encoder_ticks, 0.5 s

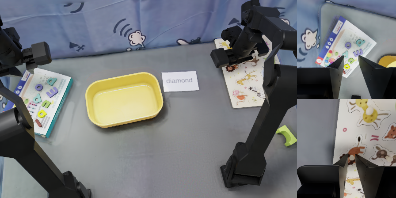R joints -16 121 86 -55 0 -24, 373 -341 19, 0 0 -100, 13 -99 0, 14. L joints 16 117 108 -80 0 7, 377 335 140, 1 1 -100, 14 -99 0, 29. Camera -22 42 784, 37 -7 -93, -16 -99 1
1863,3423,3021,1425,2046,1774,14,2227,3375,3273,1135,2047,2130,29

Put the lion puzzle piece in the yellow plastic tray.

1863,3402,3056,1368,2046,1774,0,2227,3375,3273,1135,2047,2130,30
